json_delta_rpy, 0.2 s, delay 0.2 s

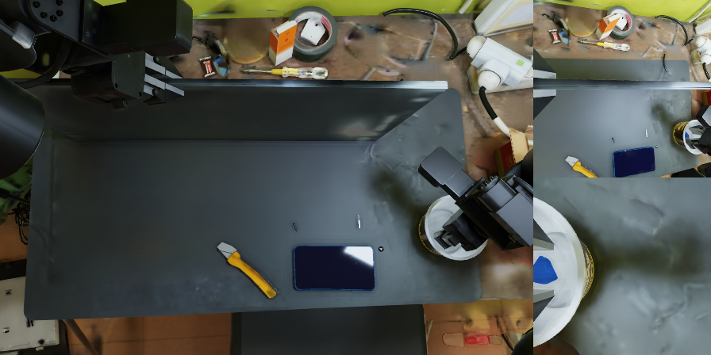R 248 -142 42, 0 -1 -100, 67 -75 0, 38. L 384 311 347, 12 -44 -89, -99 0 -14, 10. Camera 145 202 867, 23 -2 -97, 0 -100 2

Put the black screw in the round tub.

{"right": {"position": {"x": 1.1, "y": 13.7, "z": 30.4}, "rotation": {"roll": 0.8, "pitch": -1.3, "yaw": -1.9}, "grip": 0.30}, "left": {"grip": 0.00}}
